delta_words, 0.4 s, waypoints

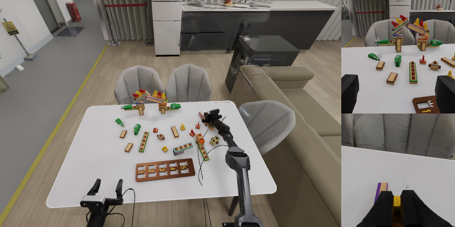R 275 844 800, -31 27 91, 95 1 31, 5. L -267 697 245, 4 8 100, 100 3 -4, 80. Camera 907, 0 72 69, 100 0 0

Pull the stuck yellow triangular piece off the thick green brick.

R left 12 up 42 near 8 tipaway 2 ccw 2 tipright 3 close 5 L right 13 up 69 away 15 tipaway 6 cw 4 tipleft 14
